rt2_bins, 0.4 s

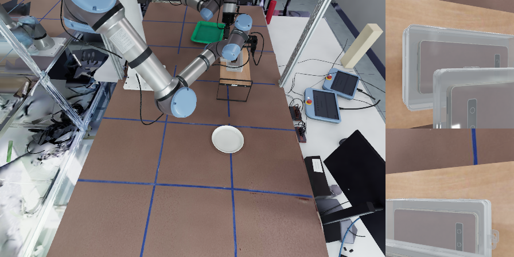R 597 -72 256, 3 43 -90, -5 -90 -43, 50. L 550 68 257, -2 -43 -90, -3 -90 43, 50. Camera 418 -1109 991, -3 56 -83, 100 7 1

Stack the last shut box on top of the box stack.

0 140 131 111 128 128 129 111 140 131 111 128 128 130 114
